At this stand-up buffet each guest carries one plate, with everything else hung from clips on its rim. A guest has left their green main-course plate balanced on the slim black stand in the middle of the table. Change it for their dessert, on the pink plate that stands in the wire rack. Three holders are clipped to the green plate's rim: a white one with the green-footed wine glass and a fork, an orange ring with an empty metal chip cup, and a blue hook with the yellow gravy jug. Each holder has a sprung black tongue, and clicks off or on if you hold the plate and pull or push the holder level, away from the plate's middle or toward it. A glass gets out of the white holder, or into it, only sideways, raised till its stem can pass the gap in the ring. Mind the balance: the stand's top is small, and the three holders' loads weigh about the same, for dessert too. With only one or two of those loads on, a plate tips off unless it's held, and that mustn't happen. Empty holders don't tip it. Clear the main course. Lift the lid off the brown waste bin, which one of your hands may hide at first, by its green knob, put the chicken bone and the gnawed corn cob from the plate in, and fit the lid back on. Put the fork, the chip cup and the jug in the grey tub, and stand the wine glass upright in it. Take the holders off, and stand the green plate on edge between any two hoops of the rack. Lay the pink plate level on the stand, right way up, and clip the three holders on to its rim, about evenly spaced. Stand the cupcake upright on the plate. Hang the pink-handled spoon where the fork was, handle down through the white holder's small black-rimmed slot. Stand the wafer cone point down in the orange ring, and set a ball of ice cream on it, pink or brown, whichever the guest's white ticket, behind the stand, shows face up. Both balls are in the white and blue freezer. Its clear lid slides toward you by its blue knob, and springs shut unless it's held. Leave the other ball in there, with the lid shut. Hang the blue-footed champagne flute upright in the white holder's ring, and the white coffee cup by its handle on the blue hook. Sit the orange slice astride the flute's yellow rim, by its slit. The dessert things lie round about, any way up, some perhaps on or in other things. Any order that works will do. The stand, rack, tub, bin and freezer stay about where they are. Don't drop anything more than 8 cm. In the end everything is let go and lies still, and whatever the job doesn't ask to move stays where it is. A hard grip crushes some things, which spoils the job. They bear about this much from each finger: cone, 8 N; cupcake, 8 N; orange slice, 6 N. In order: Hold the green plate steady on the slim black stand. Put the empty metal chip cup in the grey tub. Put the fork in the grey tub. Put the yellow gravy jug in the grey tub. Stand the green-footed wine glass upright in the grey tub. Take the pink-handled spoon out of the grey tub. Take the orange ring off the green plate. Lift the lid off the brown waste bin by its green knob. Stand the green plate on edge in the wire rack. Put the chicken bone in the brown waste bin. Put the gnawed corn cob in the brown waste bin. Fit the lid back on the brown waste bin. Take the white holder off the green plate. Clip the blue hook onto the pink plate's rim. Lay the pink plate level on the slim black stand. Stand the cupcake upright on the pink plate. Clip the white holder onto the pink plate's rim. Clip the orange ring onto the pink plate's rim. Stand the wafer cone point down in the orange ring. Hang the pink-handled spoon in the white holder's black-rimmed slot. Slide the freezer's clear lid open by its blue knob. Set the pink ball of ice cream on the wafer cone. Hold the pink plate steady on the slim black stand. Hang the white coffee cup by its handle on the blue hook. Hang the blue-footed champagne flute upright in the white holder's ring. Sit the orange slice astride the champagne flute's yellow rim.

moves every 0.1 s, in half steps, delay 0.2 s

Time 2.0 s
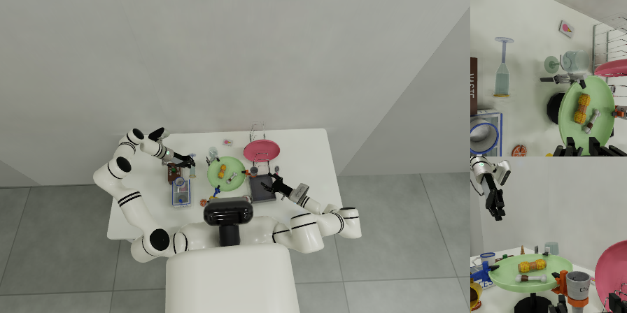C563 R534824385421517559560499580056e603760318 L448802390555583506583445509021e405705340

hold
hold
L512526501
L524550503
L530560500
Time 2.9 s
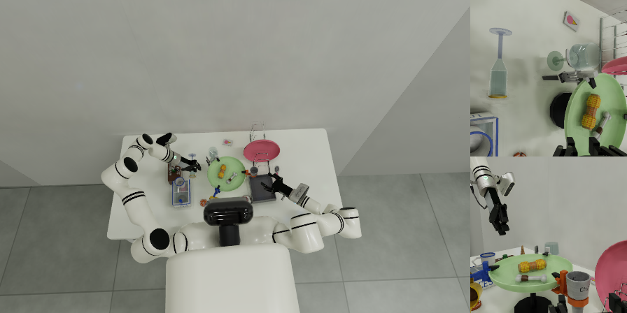C563 R534824385421517559560499580056e603760318 L455816391555583506583445509021e409714344

L530560502
L527548499
L523538501
L520530503
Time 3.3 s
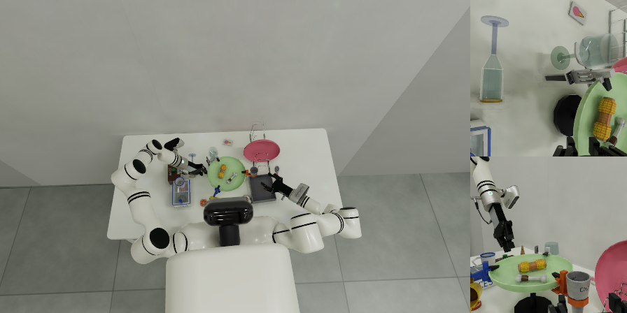C563 R534824385421517559560499580056e603760318 L461827391555583506583445509021e412723346

L519528501
L516524501
L514522501
L507512501500500500493
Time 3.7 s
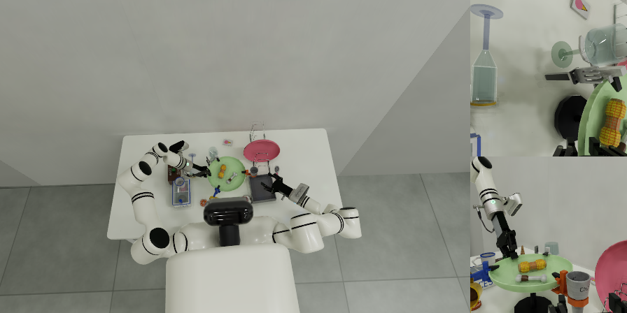C563 R534824385421517559560499580056e603760318 L465833392555583506583445509021e415728347

L503504501500500500493
L499500503500500500496
hold
hold
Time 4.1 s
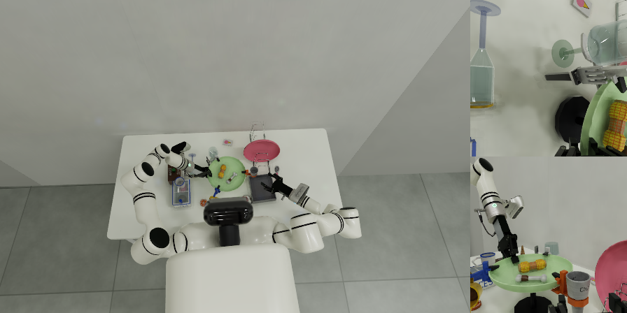C563 R534824385421517559560499580056e603760318 L466834392555584506583445509014e416729347

hold
L500502500500500500495
L500500500500500500495
L500500500
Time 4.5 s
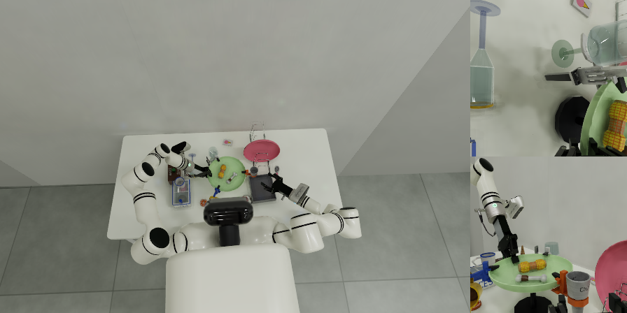C563 R534824385421517559560499580056e603760318 L466834392555584505583445509012e416730347

hold
hold
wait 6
L500500500500500500491
L500500500500500500491
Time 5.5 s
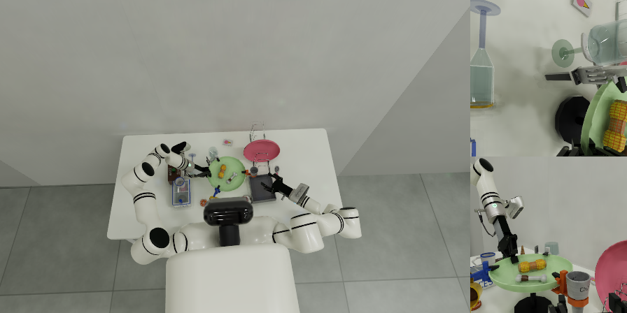C563 R534824385421517559560499580056e603760318 L466834392555584505583445509009e416730347

L500500500500498500495
L500500500500498500495
L501500502500500500495
L501500502
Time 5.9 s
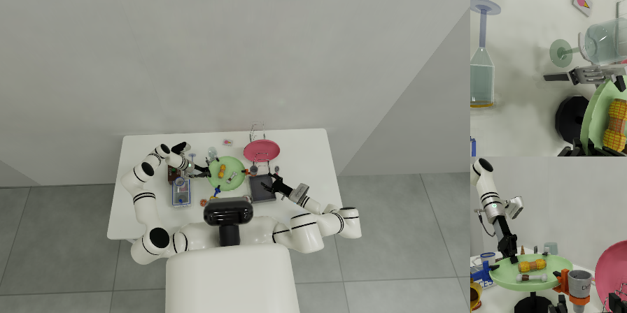C563 R534824385421517559560499580056e603760318 L466835392555584506583445509006e416730347

L500500500
hold
hold
R485500519491490491500
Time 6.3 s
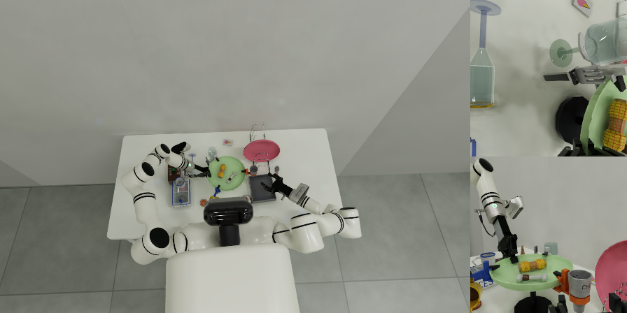C563 R534824385421517559560499580056e603758320 L466835392555584506583445509006e416730347

R470498538482480483500
R466488552483476477500
R466494547484476474500
R479494529493486486500
R493492513502496495500
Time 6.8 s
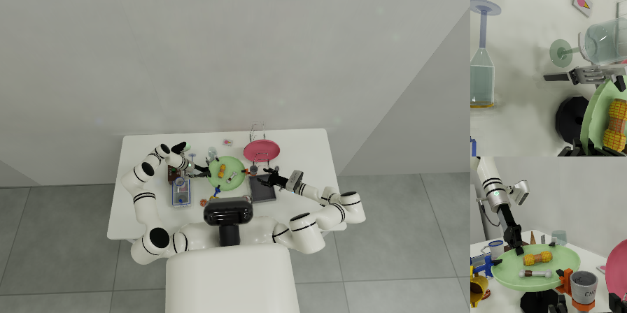C563 R528825393417537543547505588056e603750330 L466835392555584506583445509006e416730347

R488508502
R474512511
R467510515
R467510515
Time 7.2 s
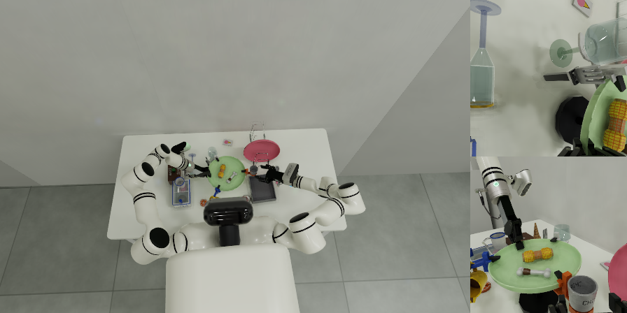C563 R525825395418539541546503589056e601747336 L466835392555584506583445509006e416730347

R473508512
R474506511
R486504507
R493500504
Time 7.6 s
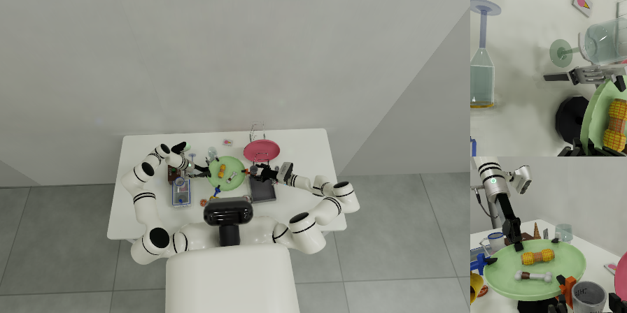C563 R520827398418539541546503589056e598749338 L466835392555584506583445509006e416730347

R496498502499500503460
R496498502499500503460
R497500499501500502460
R497500499500500500460
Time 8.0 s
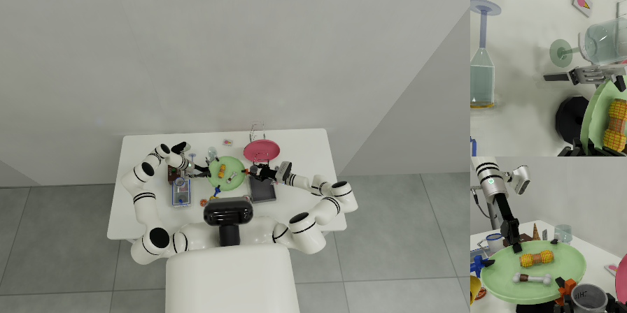C563 R519827398417538541546503589041e597750338 L466835392555584506583445509006e416730347

R499500498498500501460
R499500498500498500460
hold
hold
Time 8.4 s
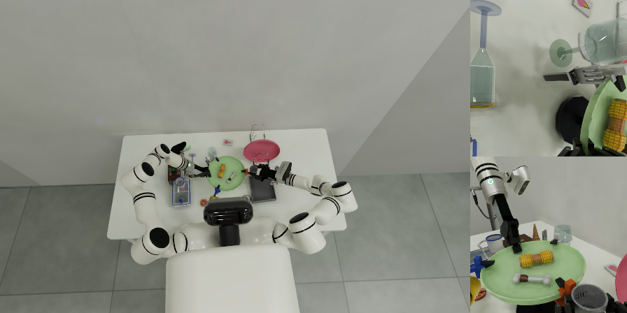C563 R519828398417538541546503589041e597750338 L465835392555584506583445509006e416730347

hold
hold
R500478500
R499456498
R503446505501502502490
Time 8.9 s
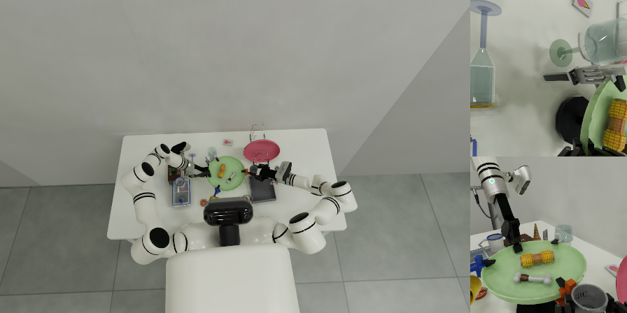C563 R519827397417538540545503589041e598748338 L465835392555584506583445509006e416730347

R509452509501506502490
R516464509503510501490
R523472510503514501490
R539482509503522501490
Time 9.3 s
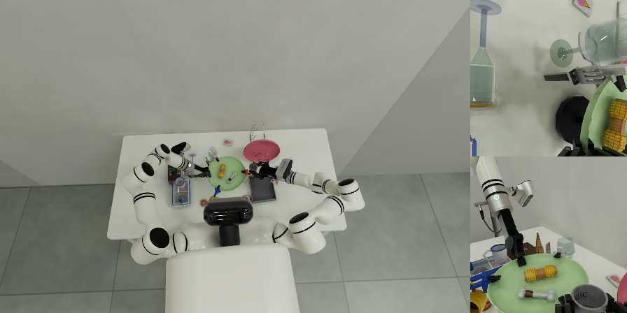C563 R519817398417537543547503588041e603743336 L466835392555584505583445509006e416730347

R552486509503530501490
R569524502500536500490
R576556498500538500490
R562592494496538502490
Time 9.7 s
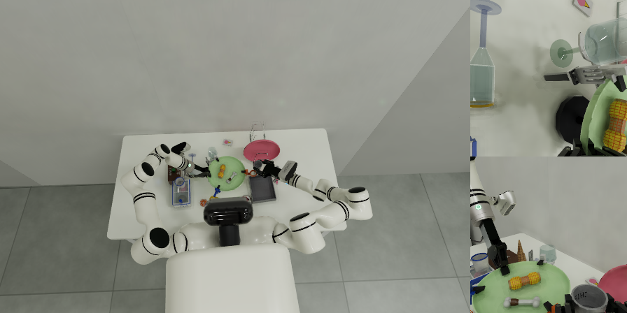C563 R528815399427534558562499578041e607746326 L466835392555584505583445509006e416730347

R546604498497538504490
R523590497499528503490
R505572497500518504490
R499550503500508504490
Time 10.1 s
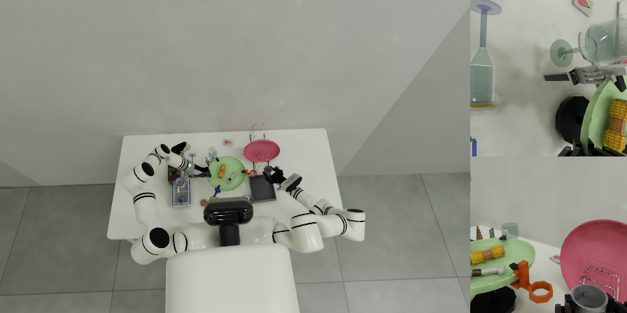C563 R538835398443536574579499562041e604760315 L466835392555584505583445509006e416730347

R497544499
R497528504
R496520502
R496508502
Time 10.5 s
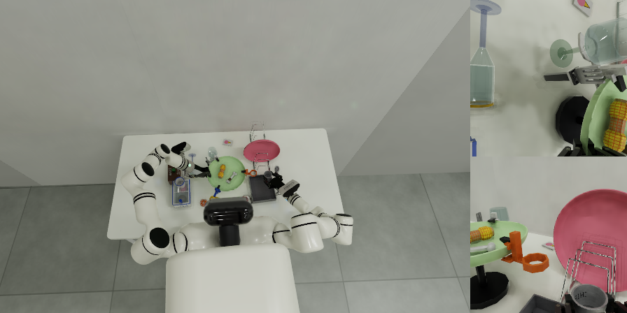C563 R539844399445535576581500559041e598768314 L466835392555584505583445509006e416730347

hold
hold
hold
hold
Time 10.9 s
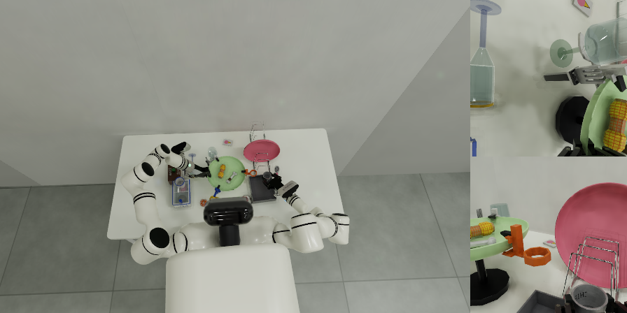C563 R538845399445534576581500559041e596769314 L466835392555584506583445509006e416730347

hold
R503500501500500500514
R503500501500500500510
R502500499500500500508
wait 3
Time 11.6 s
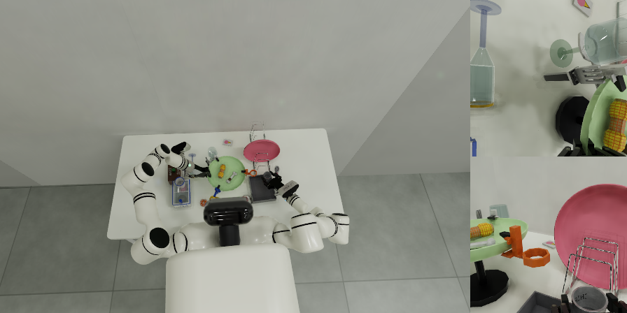C563 R538845399445534576581500559050e597769314 L466835392555584506583445509006e416730347

R512494485
R523488470
R527484465
R525482466
R515484476498500496500
R507488487495500496500
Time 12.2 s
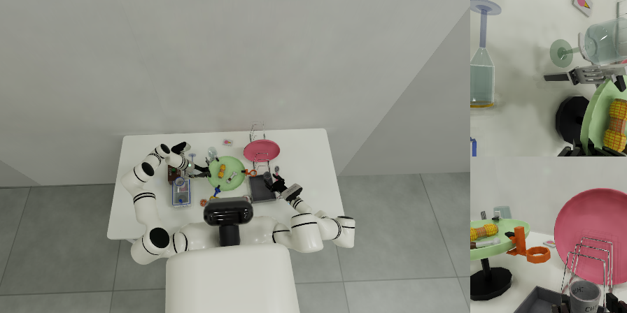C563 R542842392444534576581501559050e601766310 L466835392555584506583445509006e416730347

R497482499495502498500
R493480504494502497500
R466456509482504491491
R452448516475506486491
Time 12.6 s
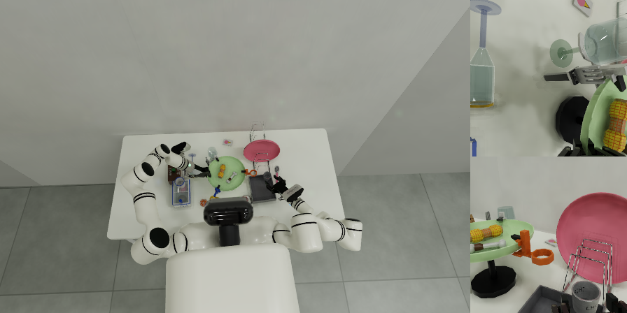C563 R541838391445538574581500559050e604763305 L466835392555584506583445509006e416730347

R459456499479500495494
R441474483478498501500
R459478499486502496500
R441466504484504495500
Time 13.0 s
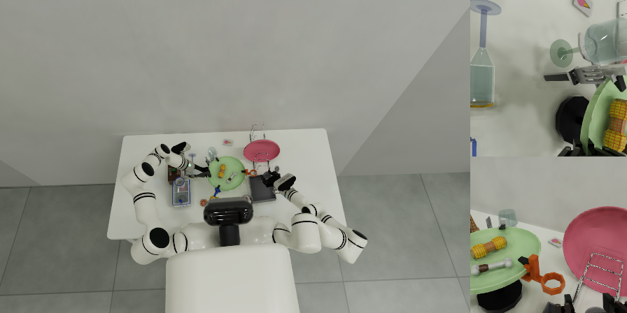C563 R533828394450552569581501559042e600767296 L466835392555584506583445509006e416730347

R421462510484502491493e414566539
R395446519492500493493
R394458518493500495495
R395458519494500497500
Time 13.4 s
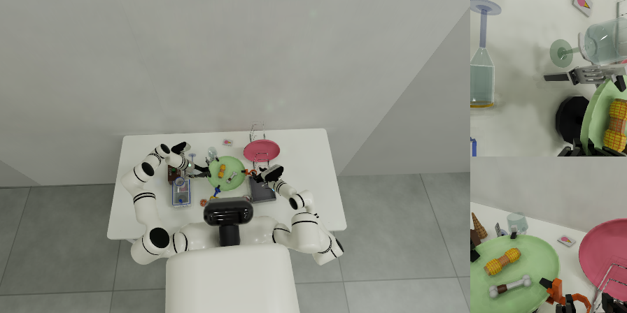C563 R519822395455563564583503556036e583780298 L466835392555584506583445509006e416730347

R391460517494498497494e432508606
R389460516495498496494e437492612
R396464517495498491500
R393464516494498492500
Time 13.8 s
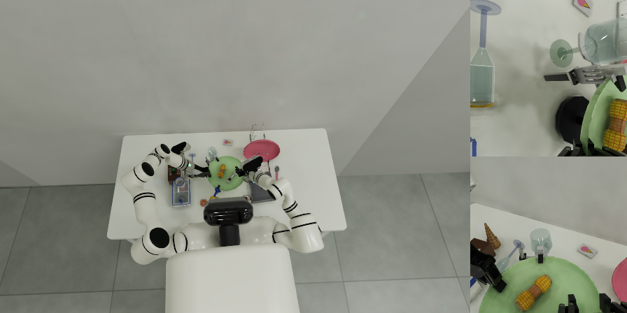C563 R498815399458567561584504554030e566783317 L466835392555584506583445509006e416730347

R388470514488498490494e406448609
R388478514482498487494e404422614
R403492522476498476487
R411508520467500472490
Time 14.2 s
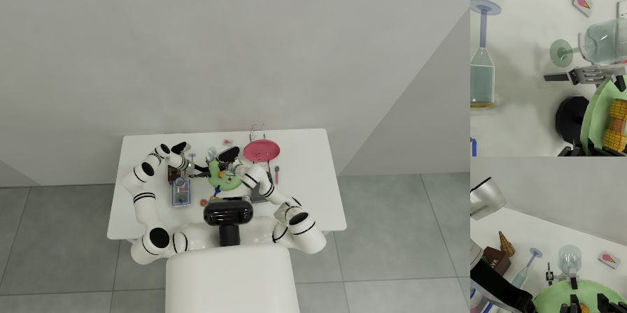C563 R478810403464576554585502553024e548774337 L466835392555584506583445509006e416730347

R441504504480498483494e426410548
R473490496496496497500e483464520
R501496502
hold
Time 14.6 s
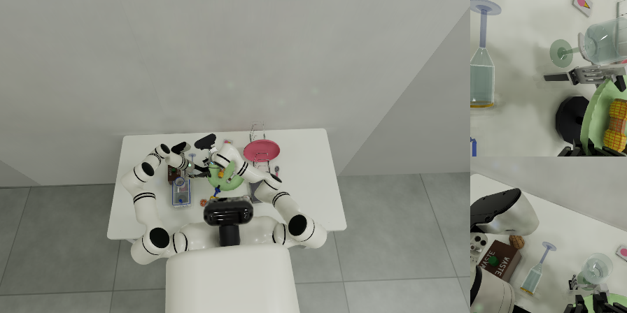C563 R466812405474587542585499553015e532758349 L466835392555584506583445509006e416730347

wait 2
R493518508499500498500
R486538516
R480544517502496499500
R480544517e493482508
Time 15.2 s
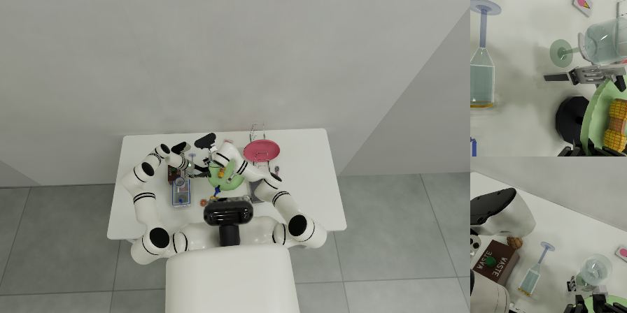C563 R466815408475588541585499553015e531757350 L466835392555584506583445509006e416730347

R483540516e493476513
R488528520
R490526515
R487528509
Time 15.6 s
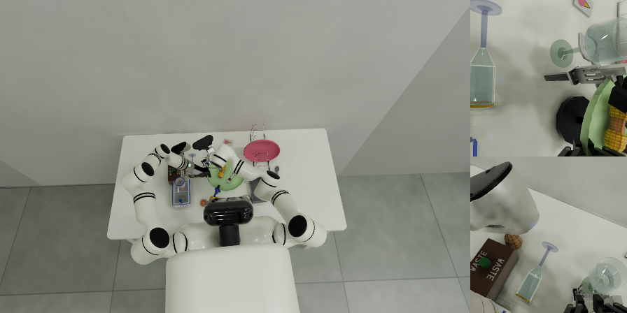C563 R463824412475587542584498554015e529755350 L466835392555584506583445509006e416730347

R486524507
R488520507e483482502
R491510500e491484505
R497498504
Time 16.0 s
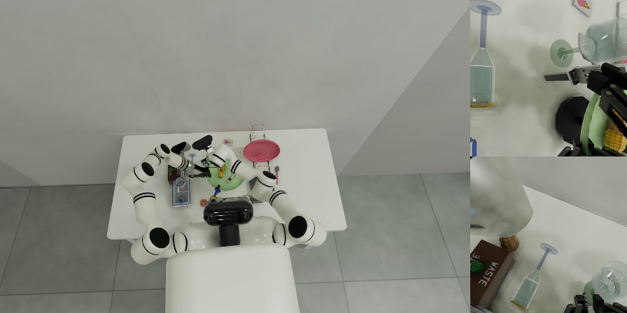C563 R461829413475587542584498554015e527753350 L466835392555584506583445509006e416730347

R499498503500500500485
R498500501500500500485
R497498499500500500494
R497498499
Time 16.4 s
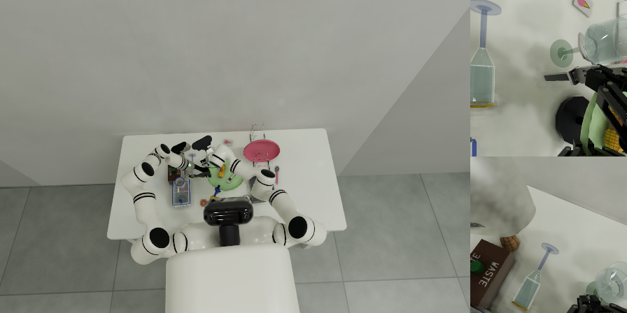C563 R461829414475587542584498554004e526752350 L466835392555584506583445509006e416730347

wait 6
R500480500
R500458500
R499444503
R500446504
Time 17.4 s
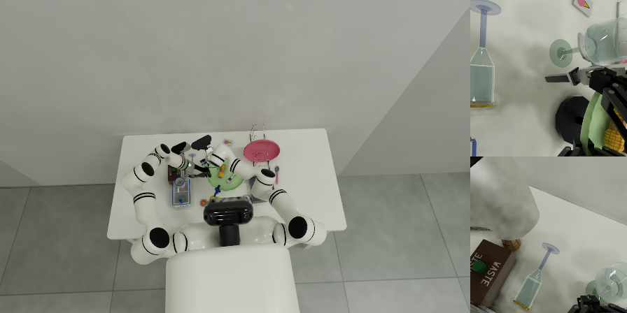C563 R461825413475588541584498554004e526750351 L466835392555584506583445509006e416730347

R500446504
R502446504e510462519
R503448501501498497497e510460519
R506448503501496497497
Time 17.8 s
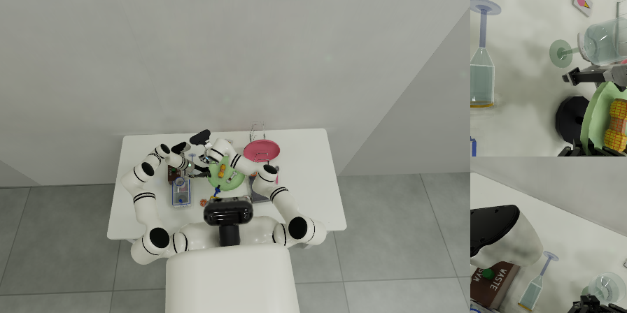C563 R460815413475588541584499554004e528745354 L466835392555584505583445509006e416730347

R515444494499488489497
R524436485497480481497
R534424475496472475497
R545420469496466471497
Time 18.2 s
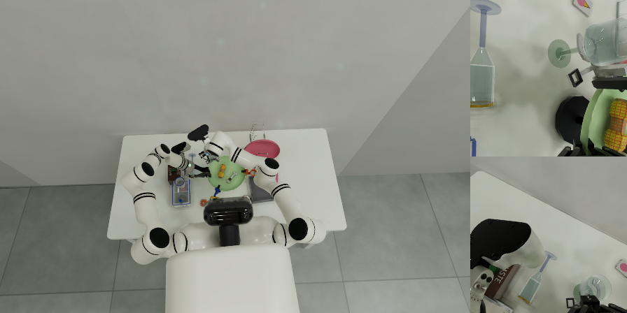C563 R463804411478590538578493562004e528737357 L466835392555584505583445509006e416730347

R561444461494468472497
R571472455494472472497
R586504448491476471497
R591522445490478473497
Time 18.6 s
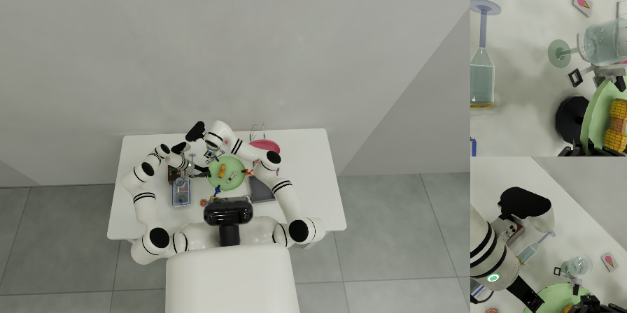C563 R474792402490595529557481580004e530729359 L466835392555584506583445509006e416730347

R596534442490478473497e553514515
R594538443490478473497e552514513
R593540444491480475497
R592542442491480475497
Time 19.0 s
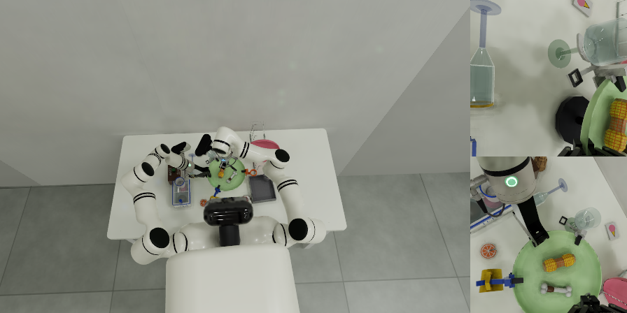C563 R493798389504597522538478590004e538731361 L466835392555584506583445509006e416730347

R588552444488478473497
R582560450485476472497
R571574455484476470497e510520497
R563586460484476470497e497522495
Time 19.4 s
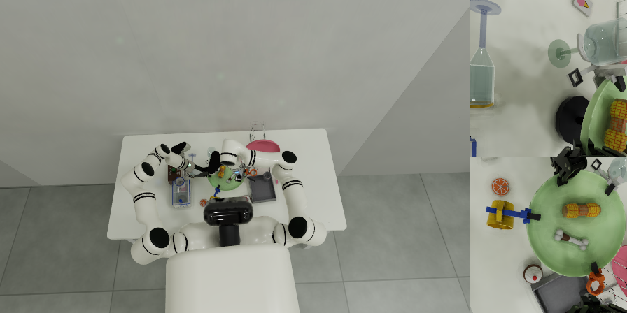C563 R511809378520597517517480596004e544737362 L466835392555584506583445509006e416730347

R550590467483476473497
R543592470481478474497
R533576476484480474497
R525560480486482478497
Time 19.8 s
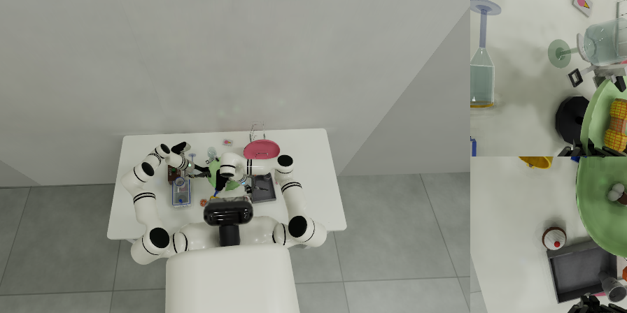C563 R523827372538592510496491599004e542743360 L466835392555584506583445509006e416730347

R515548485490488485497
R511540492494492489497
R506538494497494495497
R503540496
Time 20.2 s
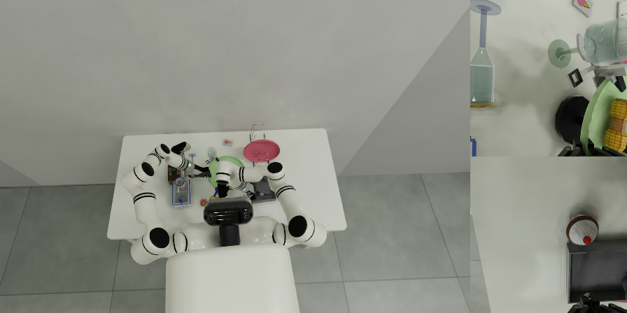C563 R527837369549587507486500599004e536749356 L466835392555584506583445509006e416730347

R504536498e490506494
R504530500e491502496
R505520502
R510518502
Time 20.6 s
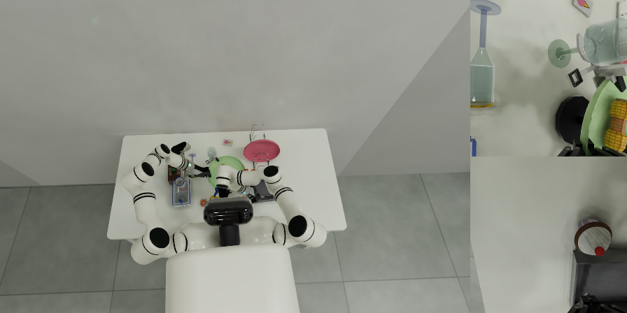C563 R528844368549587507485500599004e534751354 L466835392555584506583445509006e416730347

R510510502
R505504502
hold
hold
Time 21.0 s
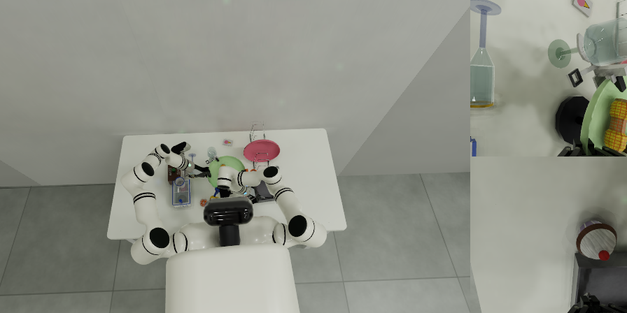C563 R529846368549587507485501599004e535752354 L466835392555584506583445509006e416730347

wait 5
R500500500502500499516
R500500500502500499516
R499500498500500500513
hold
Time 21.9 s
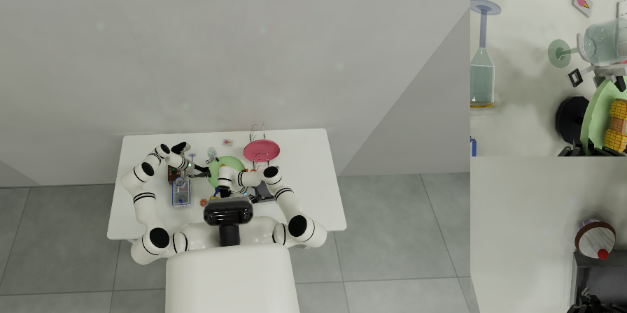C563 R529846369549587508485500599016e535752354 L466835392555584506583445509006e416730347

hold
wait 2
R487480498
R476460497
R471456497500500504500
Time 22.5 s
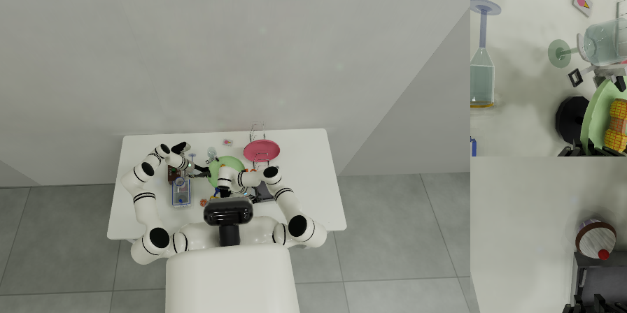C563 R528845368550587508485500599019e534751354 L466835392555584506583445509006e416730347

R471458497502502508500
R475472495502504517500
R477486494504506525500
R475496491506512542507e593482526
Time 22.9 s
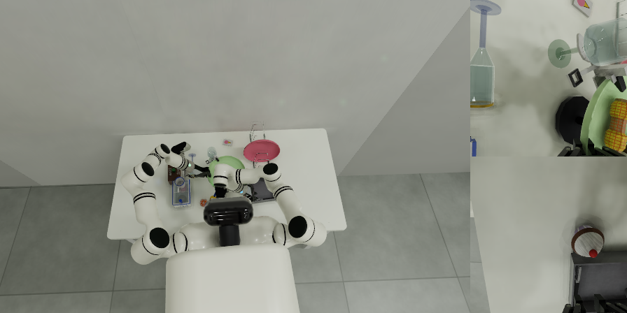C563 R522837367543590508486498599019e538747357 L466835392555584506583445509006e416730347

R465498489507516555507e624486520
R470496491508516557511
R467496493510516558507
R468498490508516557511
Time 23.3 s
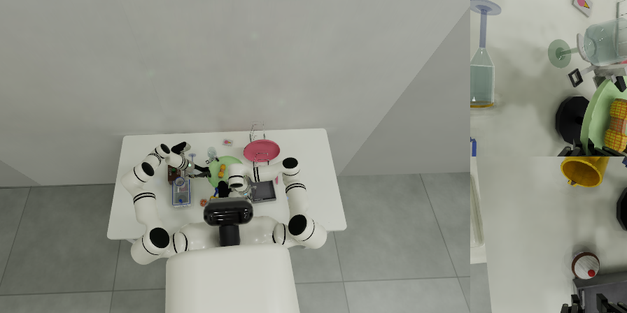C563 R513836363509599510498490599028e557746358 L466835392555584506583445509006e416730347

R468498490508518557507
R468496487508518557511
R469498485508516557508
R471500484508516557511
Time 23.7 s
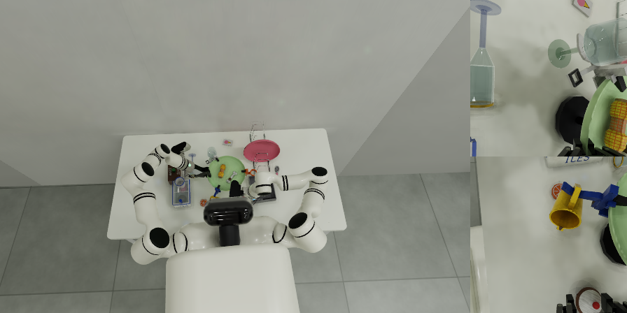C563 R504835360468593517514487598040e582753346 L466835392555584506583445509006e416730347

R470500482506518558507
R469498480506518558510
R470500482506518558508
R466498479506516558511
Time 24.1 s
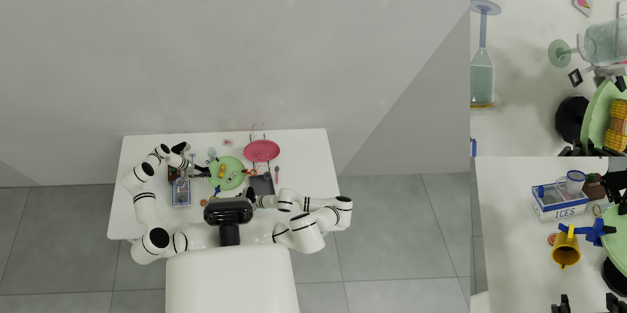C563 R497834357435570528529490595053e599762322 L466835392555584506583445509006e416730347

R463494481507516560508
R476494488503510535500
R491496496501504511500
R496496502
